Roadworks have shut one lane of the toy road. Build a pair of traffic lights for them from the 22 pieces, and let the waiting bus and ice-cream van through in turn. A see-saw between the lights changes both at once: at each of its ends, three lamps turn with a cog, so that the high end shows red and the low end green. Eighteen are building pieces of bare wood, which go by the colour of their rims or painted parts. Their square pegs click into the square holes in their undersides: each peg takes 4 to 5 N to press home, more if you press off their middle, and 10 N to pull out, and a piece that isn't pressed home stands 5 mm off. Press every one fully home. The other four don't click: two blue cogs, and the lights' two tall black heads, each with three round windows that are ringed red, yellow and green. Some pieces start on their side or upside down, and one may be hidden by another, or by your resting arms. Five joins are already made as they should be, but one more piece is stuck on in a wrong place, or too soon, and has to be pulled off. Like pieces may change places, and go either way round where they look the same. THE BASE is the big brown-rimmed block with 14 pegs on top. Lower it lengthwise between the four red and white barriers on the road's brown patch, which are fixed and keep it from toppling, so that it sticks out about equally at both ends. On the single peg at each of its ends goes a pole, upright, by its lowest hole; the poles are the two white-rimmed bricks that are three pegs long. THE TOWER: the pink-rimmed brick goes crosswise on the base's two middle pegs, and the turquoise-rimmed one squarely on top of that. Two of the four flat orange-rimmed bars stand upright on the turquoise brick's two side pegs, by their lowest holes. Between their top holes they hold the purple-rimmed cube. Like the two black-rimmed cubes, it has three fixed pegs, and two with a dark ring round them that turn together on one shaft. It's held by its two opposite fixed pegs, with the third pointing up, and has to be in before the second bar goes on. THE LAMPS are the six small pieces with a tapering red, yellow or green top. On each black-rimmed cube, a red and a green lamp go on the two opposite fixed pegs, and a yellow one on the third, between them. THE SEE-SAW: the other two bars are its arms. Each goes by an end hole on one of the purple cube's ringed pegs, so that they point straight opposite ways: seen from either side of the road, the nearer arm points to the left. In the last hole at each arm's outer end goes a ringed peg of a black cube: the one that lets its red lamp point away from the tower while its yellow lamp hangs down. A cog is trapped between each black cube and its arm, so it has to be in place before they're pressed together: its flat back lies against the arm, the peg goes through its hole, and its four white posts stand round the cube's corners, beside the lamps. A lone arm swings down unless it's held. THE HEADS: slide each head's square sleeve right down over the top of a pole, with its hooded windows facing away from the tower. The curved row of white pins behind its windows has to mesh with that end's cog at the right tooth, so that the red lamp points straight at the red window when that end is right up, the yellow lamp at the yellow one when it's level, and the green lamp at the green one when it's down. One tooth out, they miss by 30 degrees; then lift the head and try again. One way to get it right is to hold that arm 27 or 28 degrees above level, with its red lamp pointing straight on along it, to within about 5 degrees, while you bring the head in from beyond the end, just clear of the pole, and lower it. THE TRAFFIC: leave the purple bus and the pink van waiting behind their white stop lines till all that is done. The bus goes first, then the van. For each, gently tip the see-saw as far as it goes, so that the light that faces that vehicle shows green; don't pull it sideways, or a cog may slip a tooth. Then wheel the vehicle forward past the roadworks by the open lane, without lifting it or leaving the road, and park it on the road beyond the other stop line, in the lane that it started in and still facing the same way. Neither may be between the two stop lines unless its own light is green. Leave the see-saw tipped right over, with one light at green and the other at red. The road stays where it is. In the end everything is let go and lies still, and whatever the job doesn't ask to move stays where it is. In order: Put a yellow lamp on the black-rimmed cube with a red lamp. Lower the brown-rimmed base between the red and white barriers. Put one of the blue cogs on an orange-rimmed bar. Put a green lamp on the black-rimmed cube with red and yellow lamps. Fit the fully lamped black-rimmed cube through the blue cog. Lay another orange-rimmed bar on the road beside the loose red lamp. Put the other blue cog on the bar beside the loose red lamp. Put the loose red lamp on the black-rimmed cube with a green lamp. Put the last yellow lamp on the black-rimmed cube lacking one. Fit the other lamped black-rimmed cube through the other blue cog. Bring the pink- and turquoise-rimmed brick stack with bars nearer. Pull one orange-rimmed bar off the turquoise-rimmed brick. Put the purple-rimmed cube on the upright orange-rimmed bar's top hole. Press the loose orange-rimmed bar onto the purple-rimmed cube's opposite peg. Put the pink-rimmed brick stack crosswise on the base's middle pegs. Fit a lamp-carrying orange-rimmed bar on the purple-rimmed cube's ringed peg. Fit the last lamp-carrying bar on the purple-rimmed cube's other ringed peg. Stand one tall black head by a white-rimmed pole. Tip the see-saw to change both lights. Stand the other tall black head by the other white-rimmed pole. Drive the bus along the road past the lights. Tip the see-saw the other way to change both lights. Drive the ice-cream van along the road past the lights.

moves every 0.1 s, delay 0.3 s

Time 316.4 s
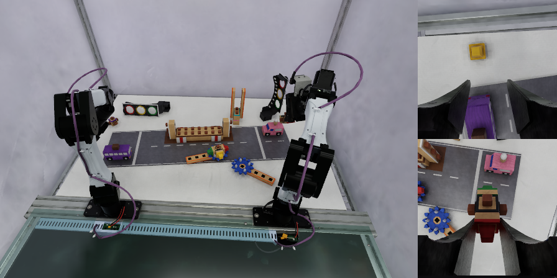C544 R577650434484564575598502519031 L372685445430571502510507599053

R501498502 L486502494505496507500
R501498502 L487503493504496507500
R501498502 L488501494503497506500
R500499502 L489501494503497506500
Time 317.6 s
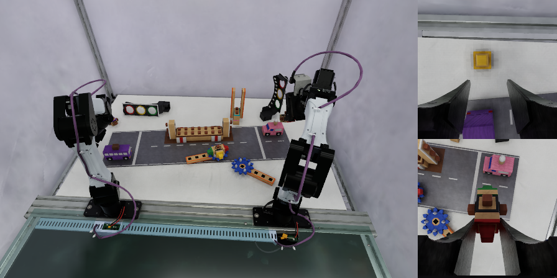C544 R577649434485563576598500519031 L368691442427568503504500600053

L493498492499499505500
L493498492499499505500
L493498492499499505500
L493498492499499505500
L493498491498498505500
L493498491498498505500
L493498491498499505500
L493498491498499505500
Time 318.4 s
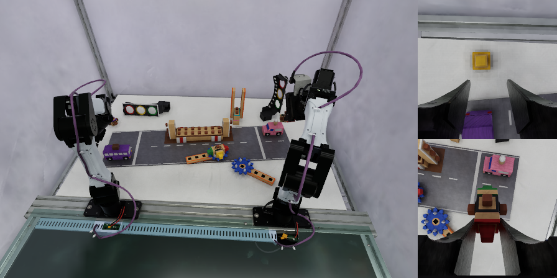C544 R577649434485563576598500519031 L368691443427568503504499600053

L493498491498499505500
L493498491498499505500
L493498491498498505500
L493498491498498505500
L493498491498499505500
L493498491498499505500
L493498491498499505500
L493498491498498505500
L493498491498499505500
L493498491498499505500
L492500491498499505500
L491502491498499505500
L487507490498499505500
L484512490498499505500
L482516490498499505500
L483518492499500504500
L487514494499500504500
L488513496499500504500
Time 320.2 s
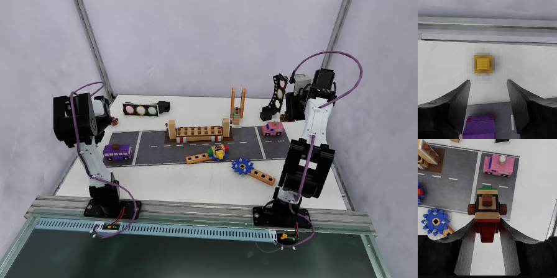C544 R577649434485563576598500519031 L366693442426568503503500600053

L490512497499501503500
L490513496499500503500
L491513494498500502500
L492512495
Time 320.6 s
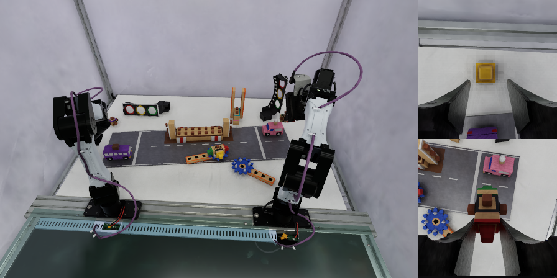C544 R577649434485563576598500519031 L363697441426567503503499600053

L493512495
L495511494
L496511494
L496510494
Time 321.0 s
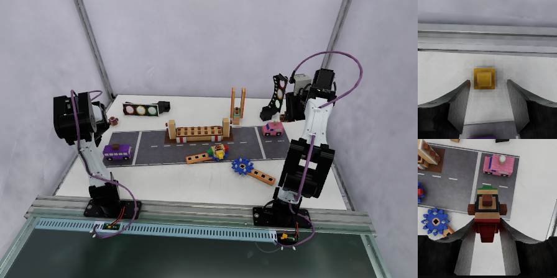C544 R577649434485563576598500519031 L361699442425566503503499600053

L496509493
L496508493
L497506493
L498506493
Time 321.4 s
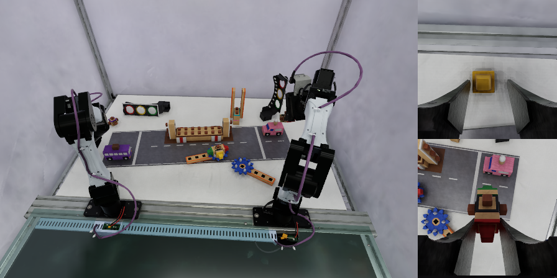C544 R577649434485563576598500519031 L360701442425566503503499600053

L498505493
L498506493
L498506492
L498506492
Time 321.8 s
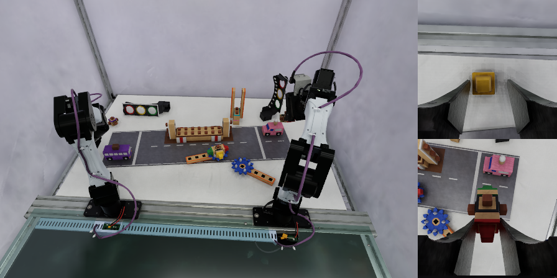C544 R577649434485563576598500519031 L360701442425566503503499600053

L498505492
L498505492
L499505492
L499505492
L498505492
L499505492
L499505492
L499505492
L498505492
L499505492
L498504493
L498503495
L498503496
L498503495
L498503495
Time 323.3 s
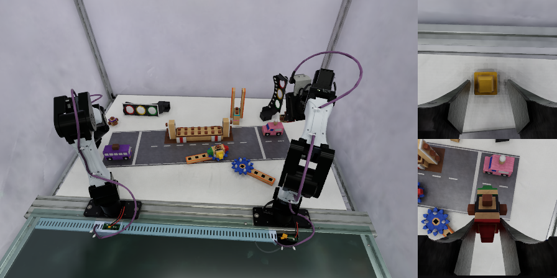C544 R577649434485563576598500519031 L360702441425566503503500600053

L498503495
L498503495
L498503495499500502460
L498502496499500502460
L498500497499500502460
L498499498500499502471
L498499498500499501471
L498499498500499501471
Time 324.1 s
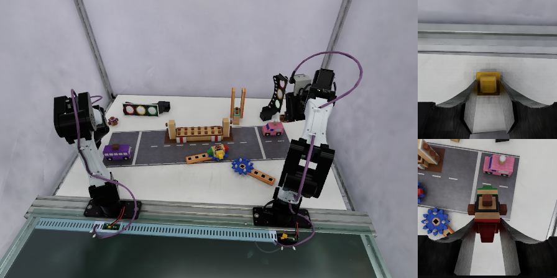C544 R577649434485563576598500519031 L360703441425566503504500600030

L498499498
L498499498
L498499498
L498499498
L499499499
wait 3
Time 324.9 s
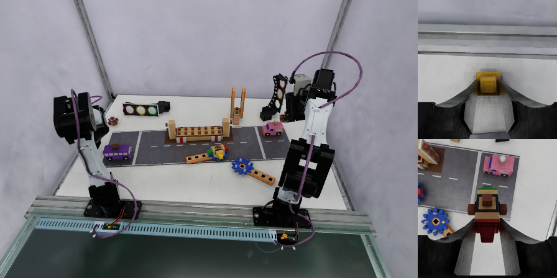C544 R577649434485563576598500519031 L360703440425566502504500600030

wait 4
R497503495499499501490 L499496499
R493507490498497502490 L499493500499500499490
R482516484495492504490 L500483500
R472522479493488507490 L501473500499500497490
R473518482494488507490 L501473501
R467519484493485509490 L505463508502503497490
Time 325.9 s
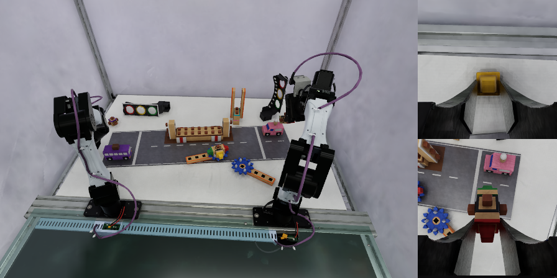C544 R577651434484564575598501519031 L360703440425566502503501600030

R462518487492482511490 L511460512503505495490
R466515489494484510490 L512465511502506495490
R463518489492483512490 L522465518503510492490
R461518489491483513490 L532469521502513489490
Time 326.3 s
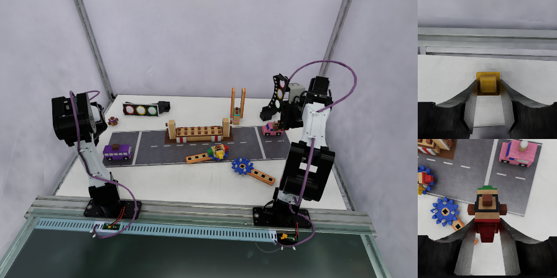C544 R571656430476567570596507526031 L360698438425566500503504600030

R465515490492484512490 L532474521501513489490
R461516489490483514490 L536474523502515488490
R458515488489482515490 L539476522501516487490
R451516486487480517490 L545476524501518486490
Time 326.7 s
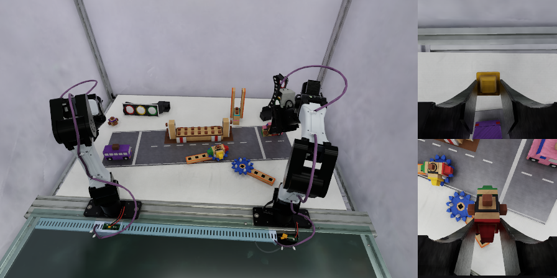C544 R561662428459569560590519540031 L363689441428569504508503600030

R447517484486479519490 L548475526501519485490
R448516482485480519490 L549476524501519485490
R448513482484481519490 L550478521501519485490
R462506486489487515490 L539484515500514488490
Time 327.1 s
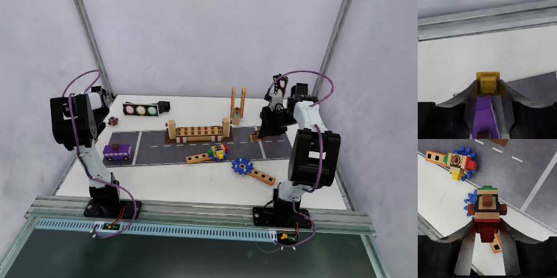C544 R549667427443568545580533551031 L372685447436576512521502598030

R463505487488488515490 L542485514500515487490
R461504487487488516490 L545484515500516486490
R466503489489489514490 L540485514500514488490
R465504489487489513490 L545484515500516487490
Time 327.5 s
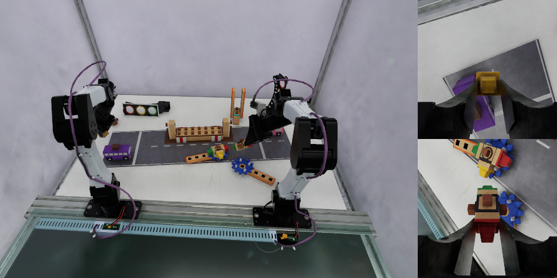C544 R536673424429565525565549558031 L383681451445581520534500594030

R465502491488490513490 L548486513498517486490
R465502492488490513490 L547487512498516486490
R466502495488491512490 L552487512498518485490
R469500499490492511490 L555487510498518485490
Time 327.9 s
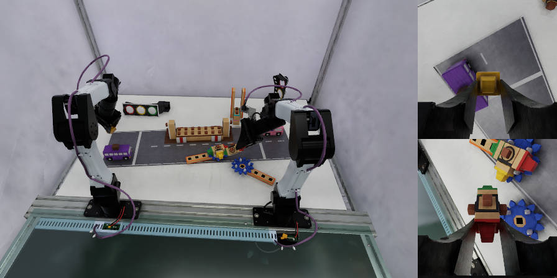C544 R527677421422561510555560558031 L392677454455586525544497590030

R471496502492493510490 L555487509497518485490
R475493505494495509490 L558485508497519484490
R480490507496497508490 L558485505497519484490
R485488507497498507490 L556486503497518485490
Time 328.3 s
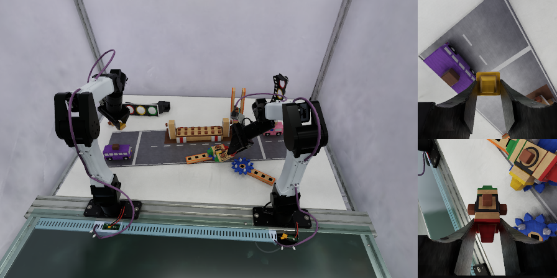C544 R519682419418558497547569555031 L402675457465589528554495584030

R489487505498498506490 L558485500496519484490
R491486503498498506490 L559485499496519484490
R493486502498499506490 L557485498496519484490
R494486501498499506490 L559485496496519484490
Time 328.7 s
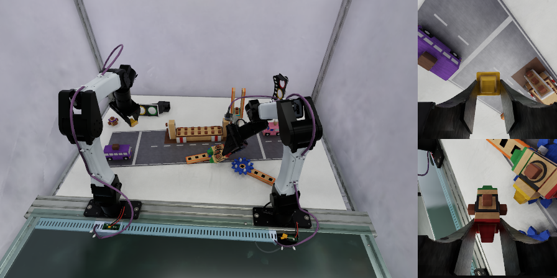C544 R514684420417555491543572554031 L418673459481593530566490574030

R494487501498499506490 L560485494495519484490
R494487501498499506490 L559485493495519484490
R494487501498499506490 L560485491495519484490
R494487500498499506490 L560485488495519483490
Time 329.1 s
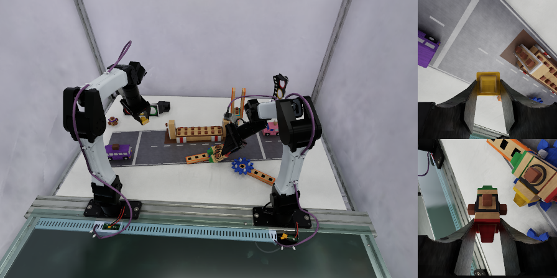C544 R513684421417555491542572554031 L431670458494596528575486564030

R494487500498499506490 L558485488495519484490
R494487500498499506490 L559485486494519484490
R494487500498499506490 L560485485494519483490
R495487500498499506490 L558485483494519484490
